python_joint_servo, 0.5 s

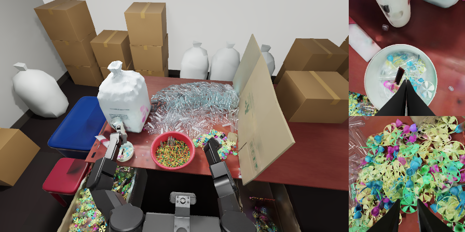R joints -48 7 27 -49 -44 -58 40, 647 -259 89, 52 -26 -81, -69 -69 -22, 23. L joints 51 -40 -39 53 54 13 -67, 593 463 139, 36 8 -93, 23 -97 1, 1. Camera -87 17 1206, 67 4 -74, 6 -100 0
right.servo_j([-0.836, 0.123, 0.465, -0.862, -0.773, -1.017, 0.702])
right.gripper.move(0.023)
left.servo_j([0.894, -0.706, -0.682, 0.920, 0.948, 0.221, -1.177])
left.gripper.move(0.001)

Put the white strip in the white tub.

right.servo_j([-0.866, 0.099, 0.433, -0.747, -0.798, -0.969, 0.650])
left.servo_j([0.899, -0.704, -0.685, 0.919, 0.940, 0.221, -1.176])
left.gripper.move(0.000)
